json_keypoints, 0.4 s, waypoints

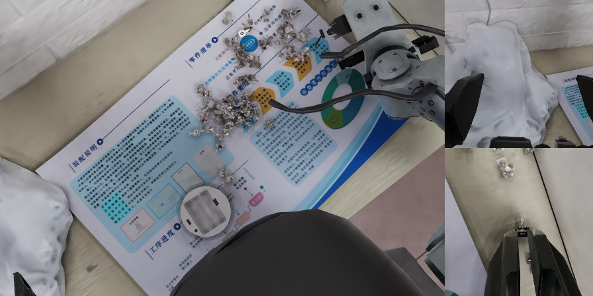R 226 -334 14, 51 -47 -72, -27 -88 38, 7. L 220 225 173, 93 -20 -32, -21 -98 0, 82. Camera 115 13 717, 15 -12 -98, -60 -80 0
{"right": {"points": [165.5, -277.6, 101.0, 230.2, -321.5, 9.0, 222.7, -345.7, 19.3]}, "left": {"points": [109.0, 248.3, 210.9, 209.6, 174.8, 172.6, 230.8, 274.4, 172.5]}}

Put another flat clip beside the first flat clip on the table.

{"right": {"points": [166.6, -277.1, 101.8, 231.2, -324.0, 11.6, 225.7, -341.7, 19.1]}}
